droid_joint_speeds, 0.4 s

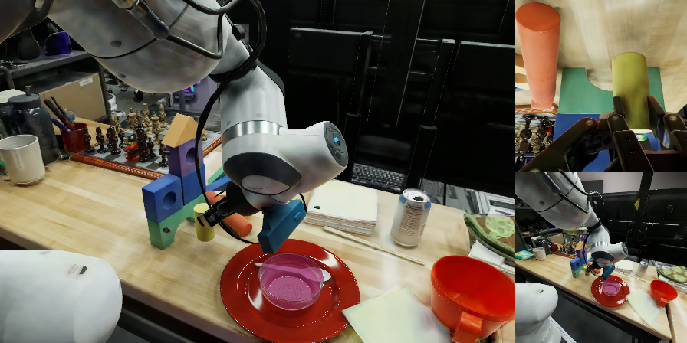R joints 31 -17 -51 -150 39 120 -130, 386 29 91, 4 73 -68, -100 5 0, 28. Camera -79 -352 522, 76 44 -48, 51 -86 2

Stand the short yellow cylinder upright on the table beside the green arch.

[0.11, 0.24, -0.15, 0.12, 0.14, -0.23, -0.27, 1.00]
